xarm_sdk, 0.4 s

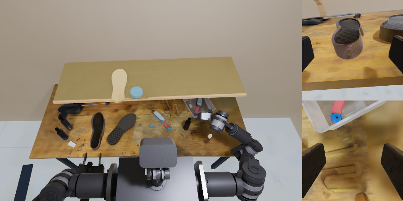R 441 -358 115, 40 -3 -92, -10 -100 -1, 62. L 225 380 46, 99 1 -13, 0 -100 -8, 81. Camera -117 23 1190, 55 -1 -83, -1 -100 0
right.set_servo_cartesian([441.3, -357.7, 114.9, -179.7, -23.6, -5.8])
right.set_gripper_position(615)
left.set_servo_cartesian([224.9, 379.6, 45.9, -149.5, -81.5, -30.2])
left.set_gripper_position(801)

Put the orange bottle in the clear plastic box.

right.set_servo_cartesian([349.5, -361.0, 133.0, -180.4, -13.5, -18.8])
right.set_gripper_position(609)
left.set_servo_cartesian([224.9, 379.5, 45.8, -149.4, -81.4, -30.4])
left.set_gripper_position(806)
